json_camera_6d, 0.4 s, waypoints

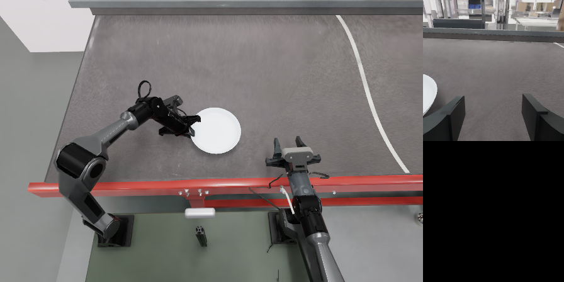R 245 -4 822, -5 -78 62, 100 -6 0, 64. L -73 -26 938, 48 33 81, -87 28 40, 7. Camera 888, -1 -47 -88
{"right": {"position": [0.245, -0.004, 0.822], "rotation": [-0.039, -0.623, -0.781, 0.998, -0.063, 0.000], "gripper": 0.064}, "left": {"position": [-0.073, -0.026, 0.938], "rotation": [0.096, 0.900, -0.425, -0.874, 0.281, 0.397], "gripper": 0.007}}

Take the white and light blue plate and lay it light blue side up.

{"right": {"position": [0.229, -0.037, 0.812], "rotation": [-0.031, -0.588, -0.808, 0.994, -0.106, 0.039], "gripper": 0.062}, "left": {"position": [-0.090, -0.111, 0.911], "rotation": [-0.272, 0.962, 0.041, -0.794, -0.248, 0.555], "gripper": 0.000}}
